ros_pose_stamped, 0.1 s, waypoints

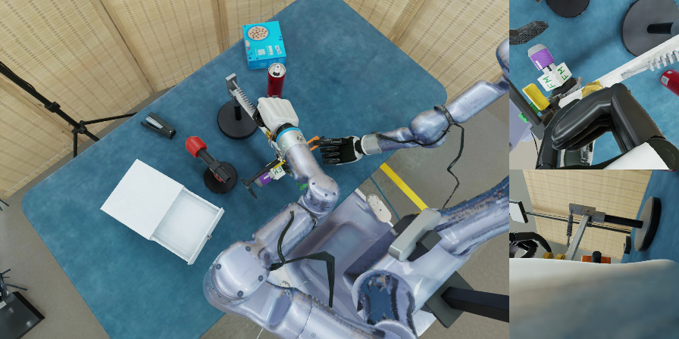R 378 -94 109, 88 45 17, 22 -6 -97, 30, tips -23 94 112, -43 117 139, -31 76 72, -48 78 65, -63 79 55. L 459 13 227, 0 -8 -100, 83 -56 4, 33, tips 10 93 116, 31 119 140, 29 79 84, 44 75 72, 59 76 62. Camera 242 261 920, 22 -19 -96, -65 -76 0
right_pose: {position: {x: 0.3775, y: -0.0945, z: 0.1088}, orientation: {x: -0.576, y: 0.292, z: -0.447, w: 0.619}}
right_gripper: {position: 0.0301}
right_thumb: {thumb_x: -0.0232, thumb_y: 0.0940, thumb_z: 0.1125}
right_index: {index_x: -0.0426, index_y: 0.1168, index_z: 0.1387}
right_middle: {middle_x: -0.0305, middle_y: 0.0763, middle_z: 0.0722}
right_ring: {ring_x: -0.0476, ring_y: 0.0781, ring_z: 0.0652}
right_little: {little_x: -0.0627, little_y: 0.0793, little_z: 0.0548}
left_pose: {position: {x: 0.4587, y: 0.0130, z: 0.2269}, orientation: {x: 0.883, y: 0.467, z: -0.021, w: 0.036}}
left_gripper: {position: 0.0328}
left_thumb: {thumb_x: 0.0103, thumb_y: 0.0932, thumb_z: 0.1160}
left_index: {index_x: 0.0308, index_y: 0.1191, index_z: 0.1398}
left_middle: {middle_x: 0.0286, middle_y: 0.0792, middle_z: 0.0838}
left_ring: {ring_x: 0.0437, ring_y: 0.0746, ring_z: 0.0723}
left_little: {little_x: 0.0589, little_y: 0.0764, little_z: 0.0619}

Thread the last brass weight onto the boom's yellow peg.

right_pose: {position: {x: 0.3775, y: -0.0941, z: 0.1097}, orientation: {x: -0.578, y: 0.291, z: -0.444, w: 0.619}}
right_gripper: {position: 0.0004}
right_thumb: {thumb_x: -0.0237, thumb_y: 0.0935, thumb_z: 0.1134}
right_index: {index_x: -0.0425, index_y: 0.1156, index_z: 0.1383}
right_little: {little_x: -0.0627, little_y: 0.0794, little_z: 0.0547}
left_pose: {position: {x: 0.4589, y: 0.0124, z: 0.2135}, orientation: {x: 0.883, y: 0.467, z: -0.020, w: 0.037}}
left_gripper: {position: 0.0000}
left_thumb: {thumb_x: 0.0103, thumb_y: 0.0932, thumb_z: 0.1161}
left_index: {index_x: 0.0307, index_y: 0.1186, index_z: 0.1397}
left_middle: {middle_x: 0.0285, middle_y: 0.0792, middle_z: 0.0837}
